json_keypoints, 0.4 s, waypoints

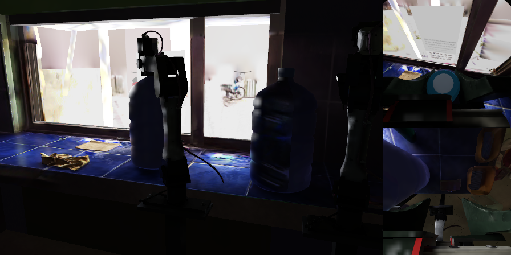R 275 -294 327, 49 -1 -87, 0 -100 1, 87. L 440 514 424, 98 18 -1, 19 -98 2, 54. Camera -852 -73 475, 93 30 -22, 31 -95 0
{"right": {"points": [216.0, -292.7, 431.2, 274.7, -240.6, 325.9, 275.0, -347.6, 327.5]}, "left": {"points": [322.4, 492.1, 425.4, 447.2, 477.8, 424.9, 433.4, 550.7, 423.1]}}

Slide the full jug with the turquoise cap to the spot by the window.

{"right": {"points": [215.9, -292.6, 431.4, 274.8, -240.5, 326.1, 275.1, -347.5, 327.7]}, "left": {"points": [360.9, 472.7, 410.3, 469.2, 526.9, 411.7, 450.4, 554.3, 411.1]}}
